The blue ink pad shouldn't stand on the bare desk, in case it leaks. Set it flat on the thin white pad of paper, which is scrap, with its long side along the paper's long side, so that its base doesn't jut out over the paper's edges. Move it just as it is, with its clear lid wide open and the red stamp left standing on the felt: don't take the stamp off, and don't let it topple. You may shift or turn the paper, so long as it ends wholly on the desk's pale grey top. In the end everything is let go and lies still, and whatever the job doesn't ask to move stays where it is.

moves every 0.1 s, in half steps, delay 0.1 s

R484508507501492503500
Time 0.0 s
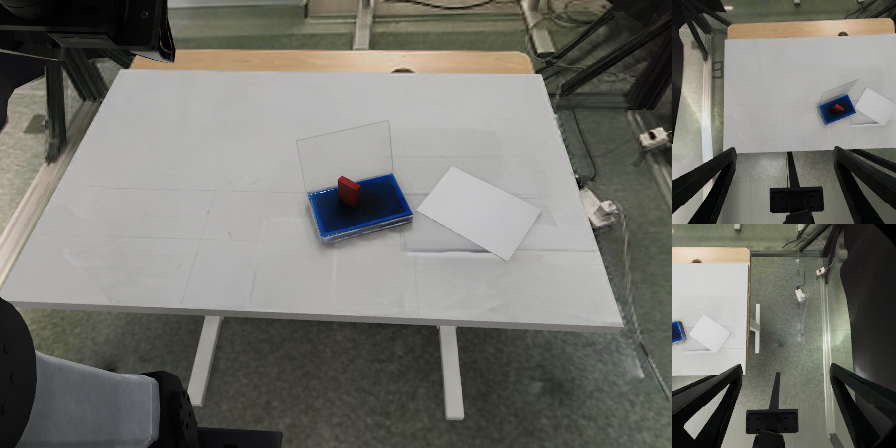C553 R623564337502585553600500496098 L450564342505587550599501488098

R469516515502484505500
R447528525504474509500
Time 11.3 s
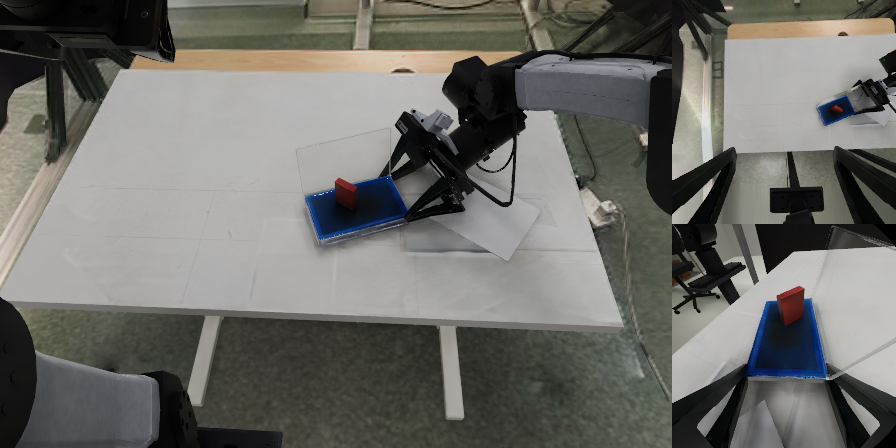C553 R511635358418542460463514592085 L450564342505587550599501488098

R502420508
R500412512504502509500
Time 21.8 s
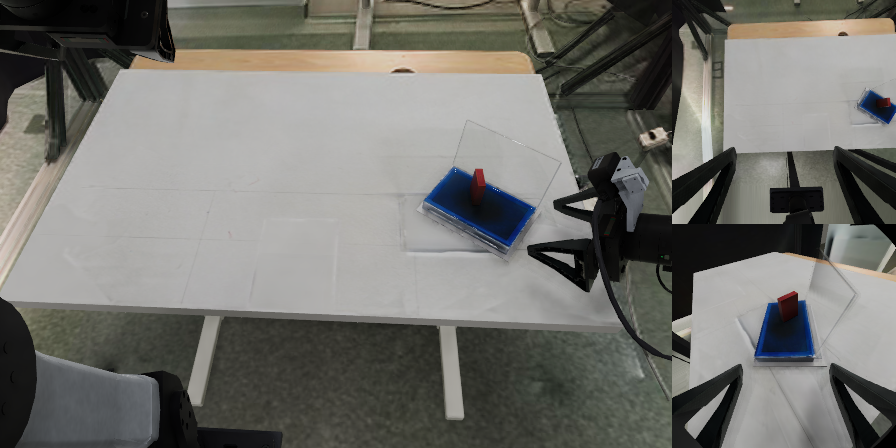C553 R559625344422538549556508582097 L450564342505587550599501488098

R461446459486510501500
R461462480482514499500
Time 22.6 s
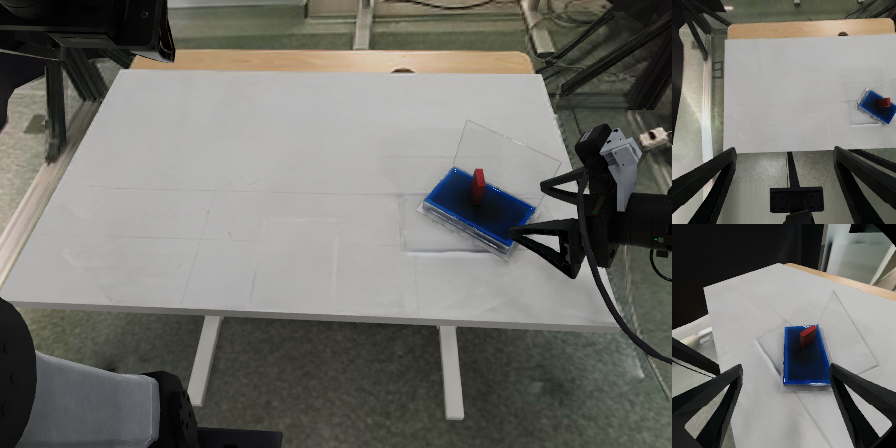C553 R549617341423540549558512581097 L450564342505587550599501488098

R494498527498508499500
R493494528498506499500
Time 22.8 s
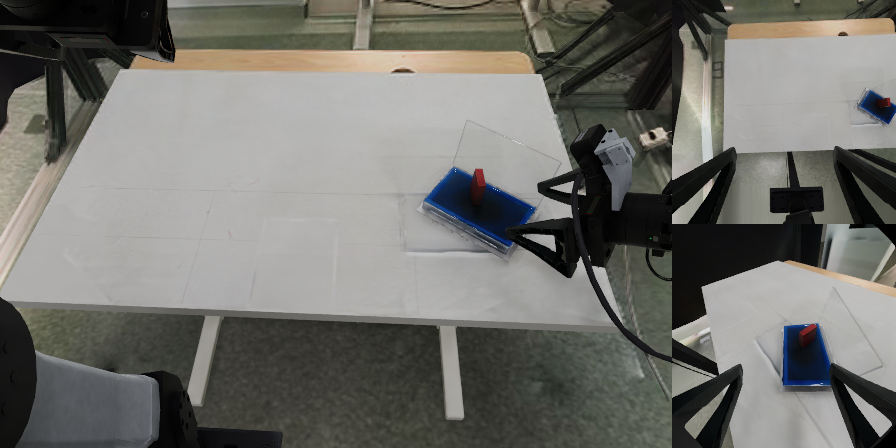C553 R549618342423541549558513580097 L450564342505587550599501488098

R491492527
R494490522
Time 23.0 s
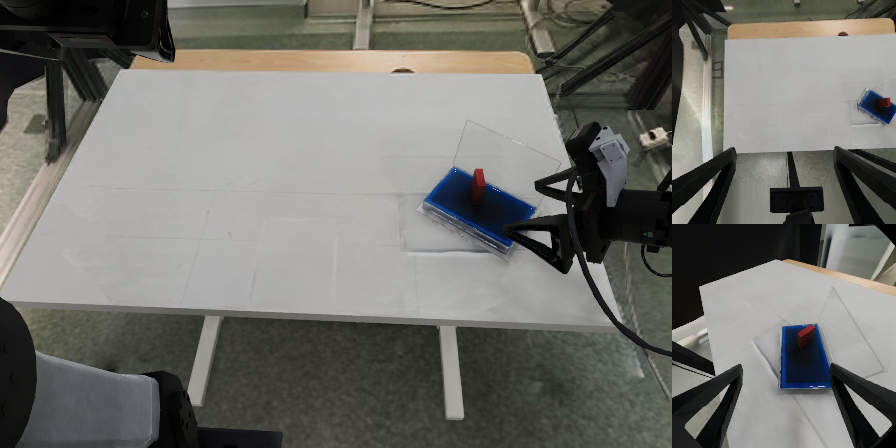C553 R548617344423541549558512580097 L450564342505587550599501488098

R498496512
R500496509
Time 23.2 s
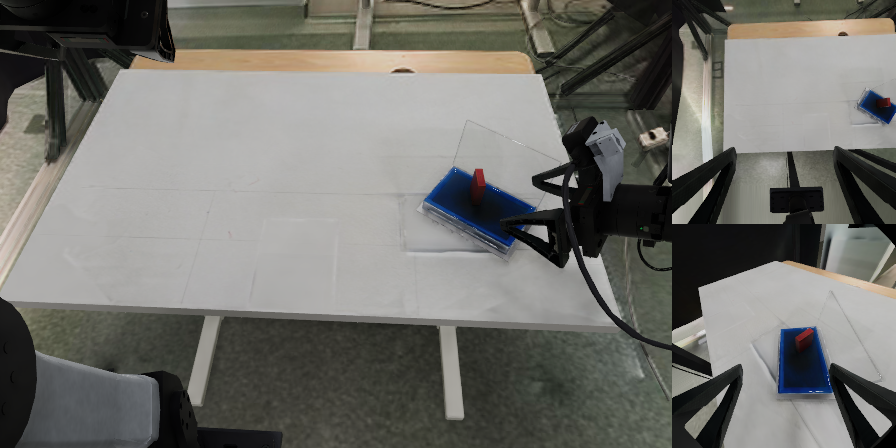C553 R548617345423541549558512580097 L450564342505587550599501488098

R500496509
R500496509
R500494509
R499496506
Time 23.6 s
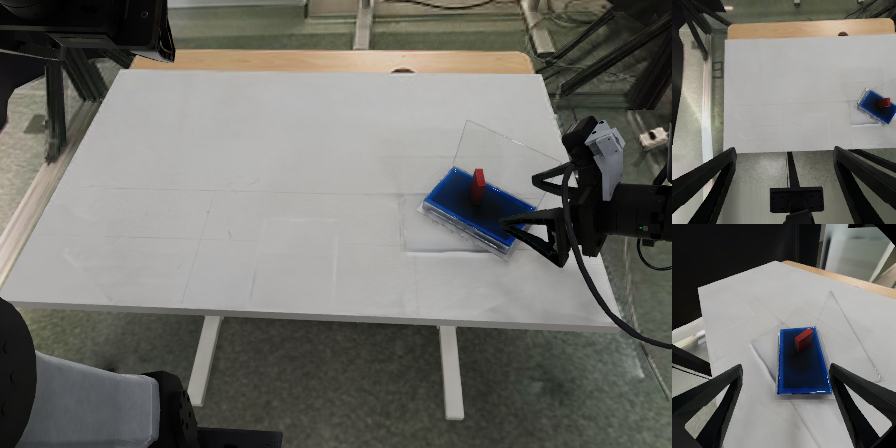C553 R548617346424541550559512580097 L450564342505587550599501488098

hold
hold
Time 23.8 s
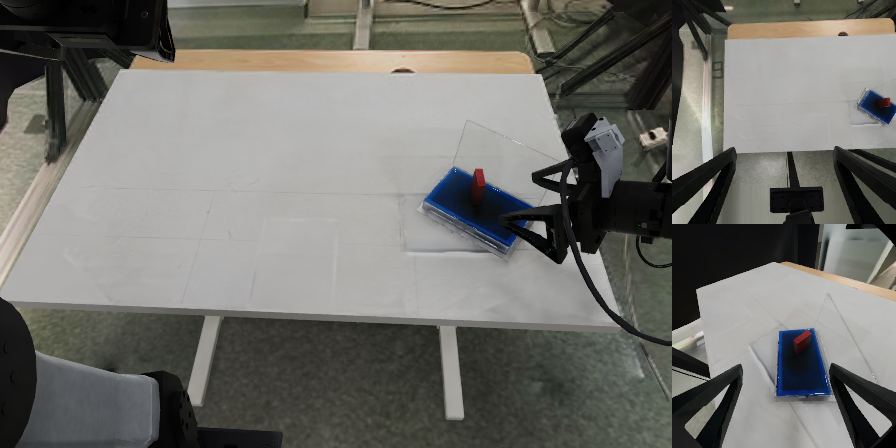C553 R547617346424541551560512579097 L450564342505587550599501488098

hold
hold
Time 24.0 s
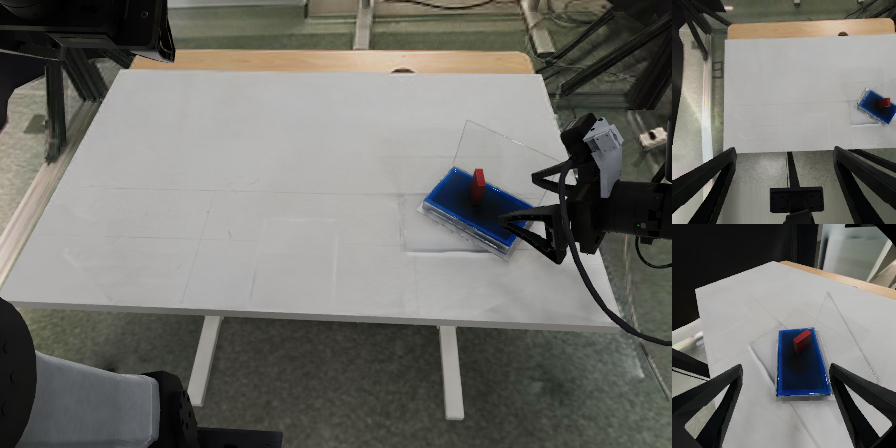C553 R548617346425542551560513579097 L450564342505587550599501488098

hold
hold
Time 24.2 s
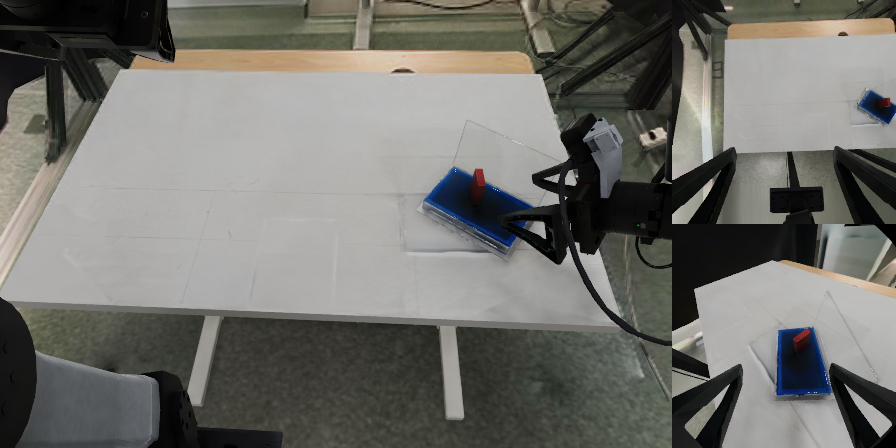C553 R548617346425542551560513579097 L450564342505587550599501488098

R506498510
R512498519
R517498526
R521502523
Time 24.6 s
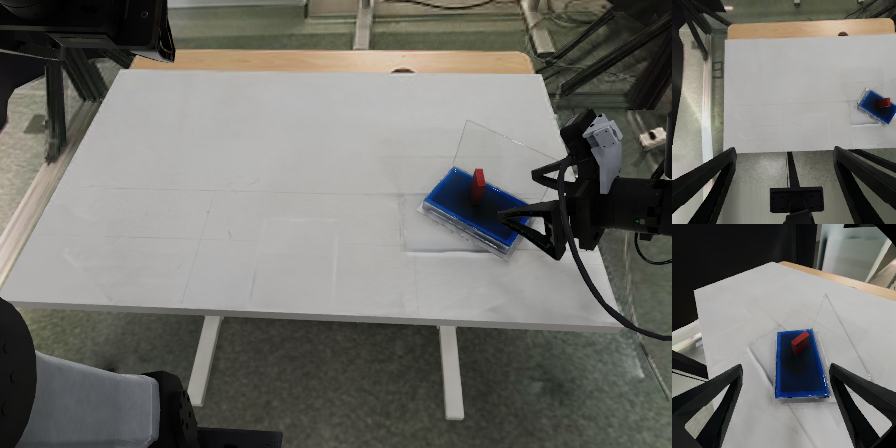C553 R548616349425541552561513578097 L450564342505587550599501488098

R517506514
R512506507
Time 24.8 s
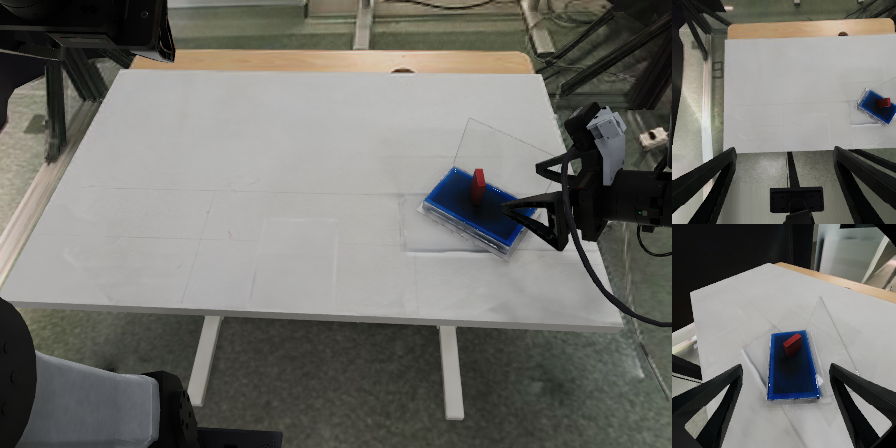C553 R550616351426541552562513577097 L450564342505587550599501488098

R507506499500494500500
R506504497
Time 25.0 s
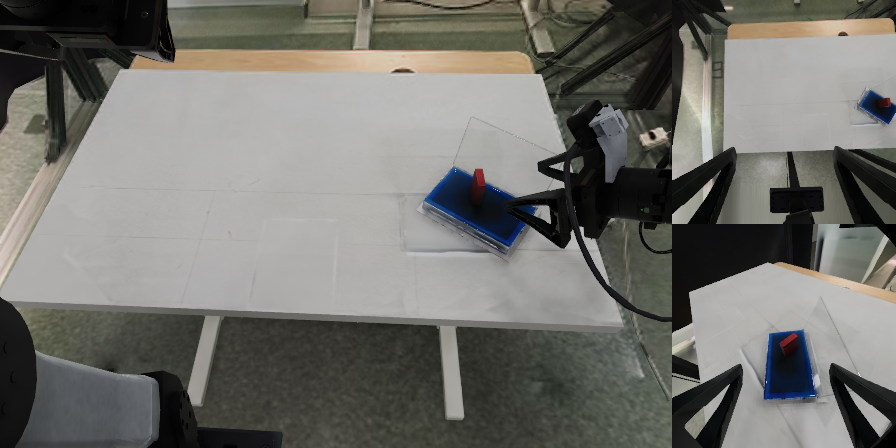C553 R550616351425542552562513578097 L450564342505587550599501488098

R513502485
R522500473
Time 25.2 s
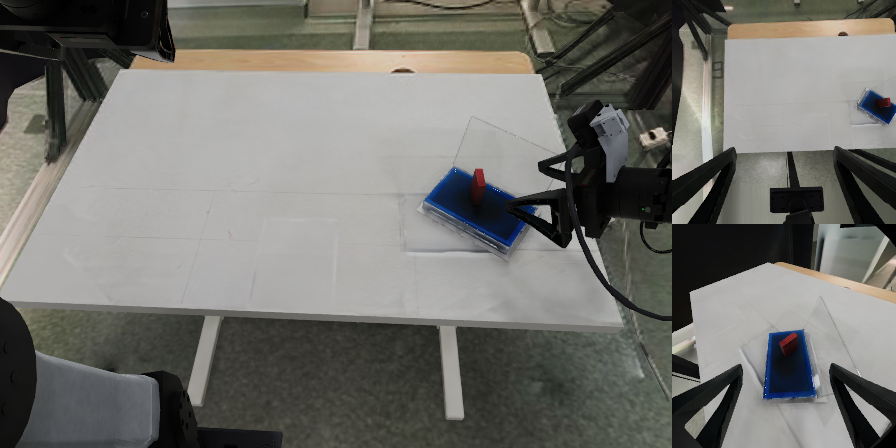C553 R551616351425542552561513578097 L450564342505587550599501488098

R533496459
R536492449
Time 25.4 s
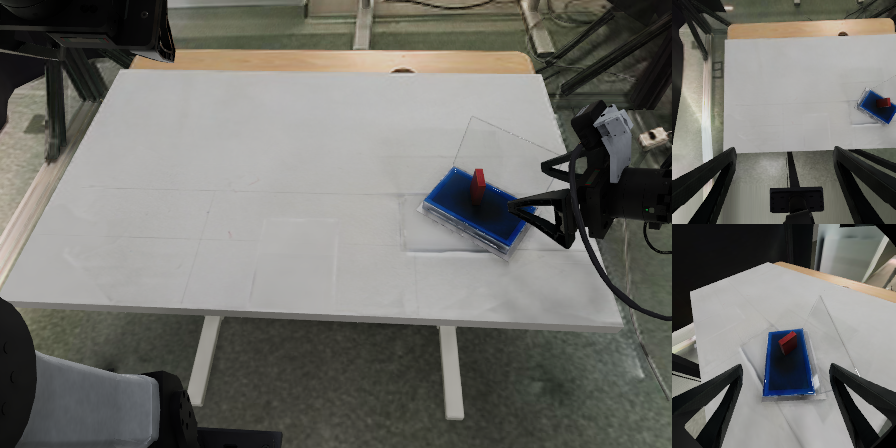C553 R553616349425542552562513578097 L450564342505587550599501488098

R533494450
R524500458500494500500
